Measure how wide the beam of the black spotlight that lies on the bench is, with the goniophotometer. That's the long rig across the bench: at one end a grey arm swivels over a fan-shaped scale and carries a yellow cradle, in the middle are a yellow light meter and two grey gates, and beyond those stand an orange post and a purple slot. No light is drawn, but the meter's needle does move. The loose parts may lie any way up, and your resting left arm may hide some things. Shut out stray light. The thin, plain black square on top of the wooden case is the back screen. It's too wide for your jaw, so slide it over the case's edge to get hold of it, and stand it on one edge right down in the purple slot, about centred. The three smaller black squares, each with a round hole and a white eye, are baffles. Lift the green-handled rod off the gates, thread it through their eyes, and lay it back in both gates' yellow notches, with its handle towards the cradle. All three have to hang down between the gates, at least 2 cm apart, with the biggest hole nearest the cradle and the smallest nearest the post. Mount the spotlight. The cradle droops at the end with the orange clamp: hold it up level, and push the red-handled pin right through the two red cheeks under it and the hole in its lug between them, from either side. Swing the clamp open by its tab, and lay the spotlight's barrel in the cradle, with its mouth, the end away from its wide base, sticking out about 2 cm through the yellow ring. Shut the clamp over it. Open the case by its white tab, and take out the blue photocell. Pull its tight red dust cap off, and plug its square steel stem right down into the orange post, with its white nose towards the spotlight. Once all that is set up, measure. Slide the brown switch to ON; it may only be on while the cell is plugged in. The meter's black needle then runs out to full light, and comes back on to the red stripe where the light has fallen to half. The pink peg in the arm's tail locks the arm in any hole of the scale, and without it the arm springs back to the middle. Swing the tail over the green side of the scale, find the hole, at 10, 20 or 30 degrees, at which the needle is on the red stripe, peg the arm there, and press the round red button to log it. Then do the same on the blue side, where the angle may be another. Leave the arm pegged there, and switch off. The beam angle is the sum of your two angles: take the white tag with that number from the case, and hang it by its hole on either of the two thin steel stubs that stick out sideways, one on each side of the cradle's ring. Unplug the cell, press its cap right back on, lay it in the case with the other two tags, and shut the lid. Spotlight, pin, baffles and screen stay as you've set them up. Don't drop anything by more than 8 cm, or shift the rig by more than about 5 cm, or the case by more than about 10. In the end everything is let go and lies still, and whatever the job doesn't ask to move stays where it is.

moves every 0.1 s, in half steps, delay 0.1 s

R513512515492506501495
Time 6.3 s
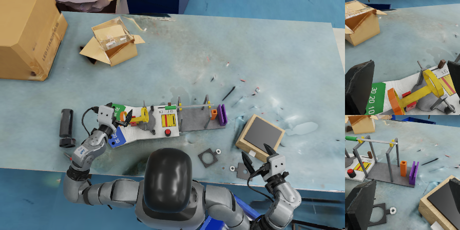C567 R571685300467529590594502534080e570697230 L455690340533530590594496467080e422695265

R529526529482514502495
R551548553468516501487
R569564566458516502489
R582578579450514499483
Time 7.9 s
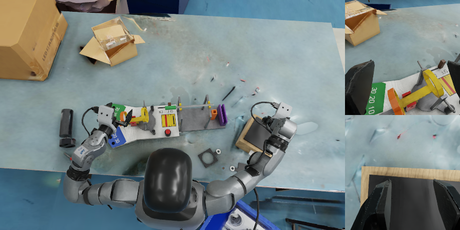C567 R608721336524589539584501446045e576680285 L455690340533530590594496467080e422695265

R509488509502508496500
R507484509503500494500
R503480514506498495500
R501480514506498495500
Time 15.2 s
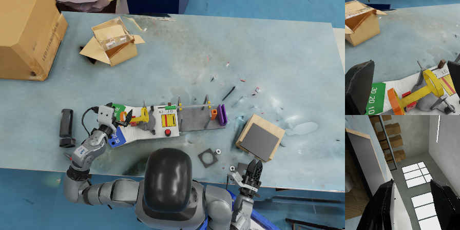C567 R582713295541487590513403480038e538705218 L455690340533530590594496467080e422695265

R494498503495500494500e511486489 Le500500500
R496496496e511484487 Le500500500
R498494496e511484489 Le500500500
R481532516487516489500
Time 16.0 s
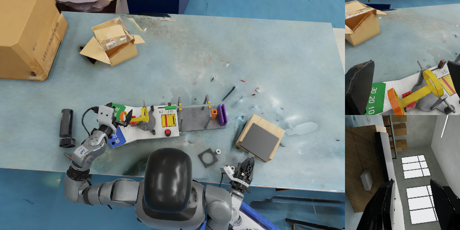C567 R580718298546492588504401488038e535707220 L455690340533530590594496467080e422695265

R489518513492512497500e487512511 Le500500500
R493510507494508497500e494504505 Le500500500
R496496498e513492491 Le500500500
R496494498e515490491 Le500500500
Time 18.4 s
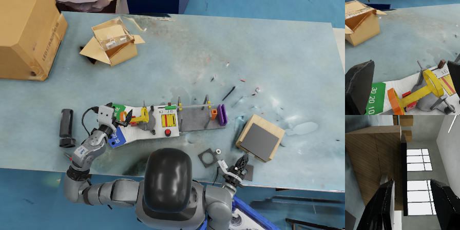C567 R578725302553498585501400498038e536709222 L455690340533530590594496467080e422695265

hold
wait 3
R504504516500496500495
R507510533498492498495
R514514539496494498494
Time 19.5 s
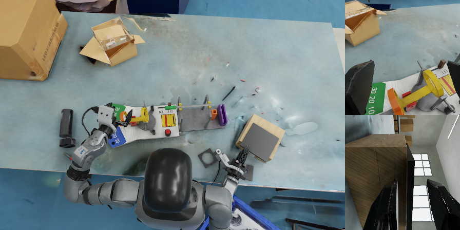C567 R580726311550499587499400499031e542714228 L455690340533530590594496467080e422695265

R509502505
R504502500500500500470
R502500500502500500470
R502500500502500500484
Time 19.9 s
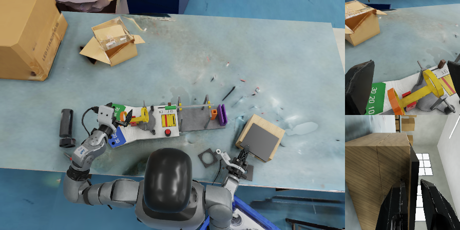C567 R581726311550499587499400499007e542714229 L455690340533530590594496467080e422695265

R502502502500500502494
R502500502500500502494
R502502500500500502494
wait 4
R500478498
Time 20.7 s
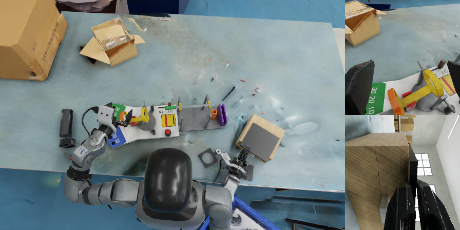C567 R581726311550499587499400499007e543714228 L455690340533530590594496467080e422695265

R497456494
R492442501518496504494
R489434509539492506494
R486442519554486517494
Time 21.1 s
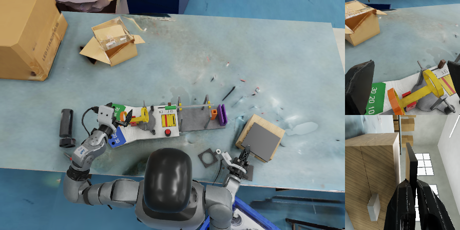C567 R581721311549497587502400496007e543713228 L455690340533530590594496467080e422695265

R482446526560480522494
R481448532559472529494
R479444534555466533494
R476438538544460542494
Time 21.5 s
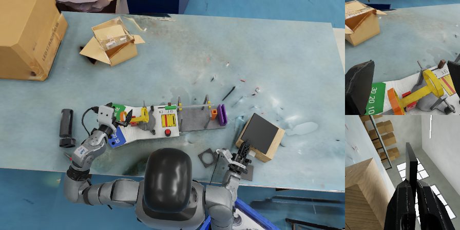C567 R577711317538472588522410462007e547715232 L455690340533530590594496467080e422695265

R474436541533456547494
R472440543517454553494
R470438543507454556494
R470446541498456558494
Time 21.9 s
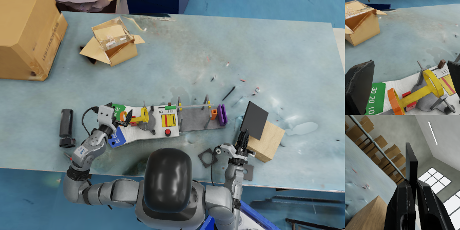C567 R572703325523472593557427464007e553716236 L455690340533530590594496467080e422695265

R474456541492460559494
R474470541486464560494
R474478541484466562494
R474494539484468564494
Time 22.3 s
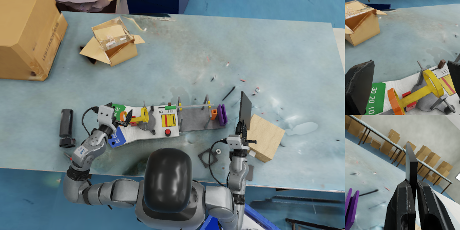C567 R568698332509487599586451485007e556716242 L455690340533530590594496467080e422695265

R476508538486470566494
R475522537492474561494
R479532536497478557494
R487532527502484542494
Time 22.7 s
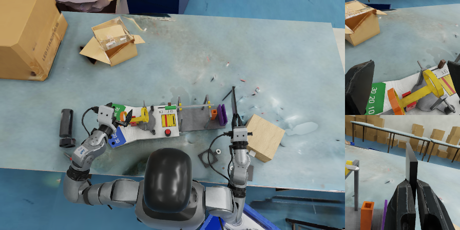C567 R563702339496496600599487503007e557718249 L455690340533530590594496467080e422695265

R490520521507488531494
R491502513507494515494
R493492509507496507494
R492486505506498501494
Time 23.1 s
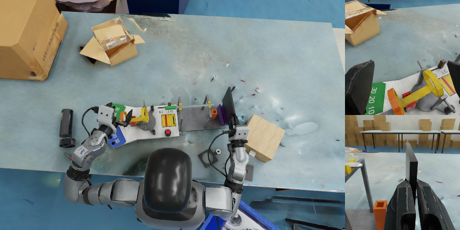C567 R563706341494495600600500506007e554720251 L455690340533530590594496467080e422695265

R494486505506498499494
R494486503
R494486503
R494484503
R494484503
R494486503
R494484503
R494484503
R494486503
R494486503
R492486503508496499494
R488488501510494499494
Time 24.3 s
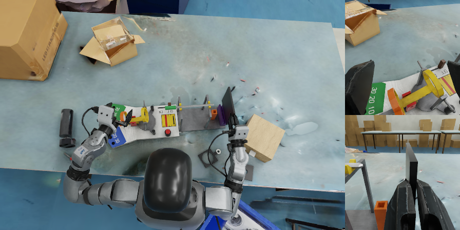C567 R562706341493494600600501507007e554720251 L455690340533530590594496467080e422695265

R490488501508494499494
R492488501506496499494
R496488502
R496488502
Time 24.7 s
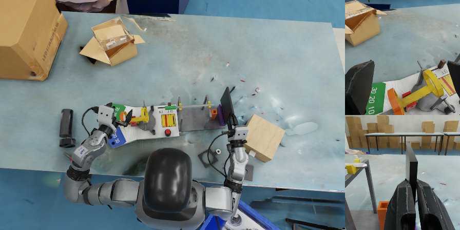C567 R562706341491493599600501509007e553720251 L455690340533530590594496467080e422695265

R496486502
R496486502506500497494
R496486502506500497494
R496486502506500497494
R496486502506498499494
R496486502
R496486502
R498486502
R498484502
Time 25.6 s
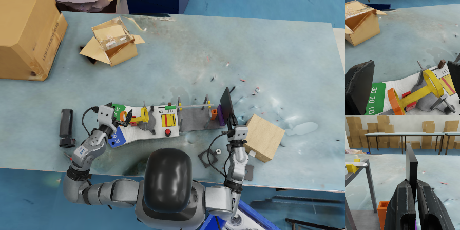C567 R562707341491493599600501509007e553720251 L455690340533530590594496467080e422695265

R498486502508500495494
R498488502510500495494
R498496502510500495494
R496504502508500495494
R496510502506500497494
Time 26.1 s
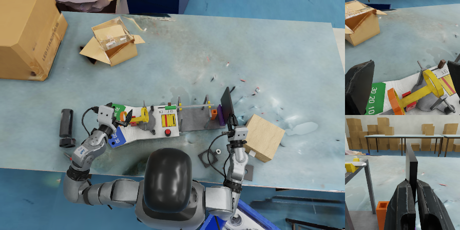C567 R562708341491491599600500509007e553720251 L455690340533530590594496467080e422695265

R496512502
R496516502
R496514502504498496494
R496506502506498495494
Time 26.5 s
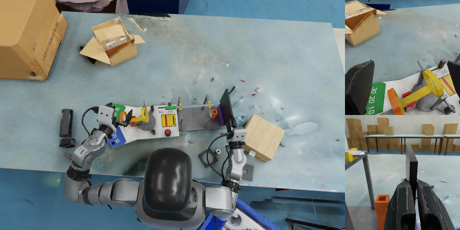C567 R562712341491490599600500509007e551721251 L455690340533530590594496467080e422695265

R494496503506498497494
R496490502
R496488502
R496488502
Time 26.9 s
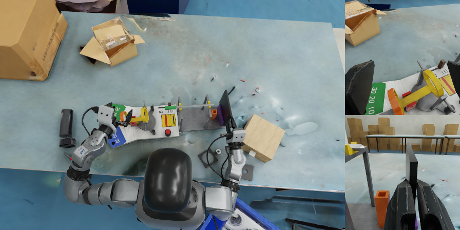C567 R562713341490490599600499510007e551721251 L455690340533530590594496467080e422695265

R496488502
R496488502
R496488502
R496490502
R496490502
R496492502
R496494502
R496494502
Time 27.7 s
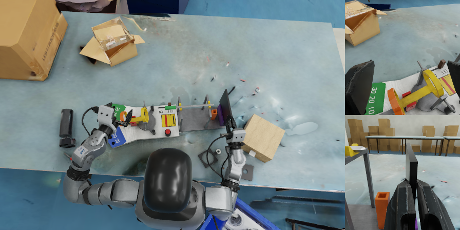C567 R561712341490489599600499510007e551721251 L455690340533530590594496467080e422695265

R496494502
R498494502
R498494502
R498494502
R498496502
R498496500
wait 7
R500480500
R500460500
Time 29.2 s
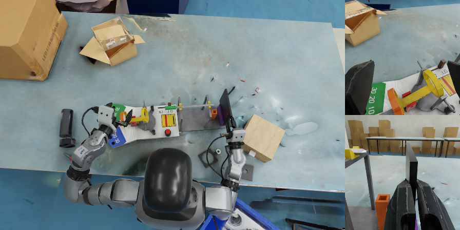C567 R561711341490488599600498510007e551721251 L455690340533530590594496467080e422695265

R500450500
R502448500
R504466502
R504484500
